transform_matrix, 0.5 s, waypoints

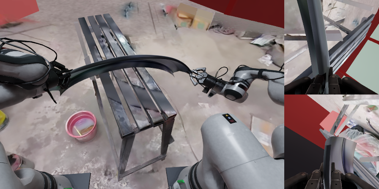R 630 -415 873, 65 76 3, -62 54 -57, 16. L 487 260 1021, 83 -32 -46, 55 27 79, 8. Camera -63 -35 1514, 62 -7 -78, -7 -100 3
right matrix: 0.450 -0.617 0.645 0.630 -0.351 0.542 0.763 -0.415 -0.821 -0.570 0.027 0.873; gripper: 0.016
left matrix: 0.127 0.545 0.829 0.487 0.907 0.275 -0.319 0.260 -0.402 0.792 -0.460 1.021; gripper: 0.008

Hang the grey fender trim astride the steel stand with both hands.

right matrix: 0.272 -0.832 0.483 0.693 -0.268 0.416 0.869 -0.406 -0.924 -0.366 -0.110 0.873; gripper: 0.000
left matrix: -0.088 0.629 0.772 0.506 0.885 0.406 -0.230 0.251 -0.458 0.663 -0.592 1.052; gripper: 0.000
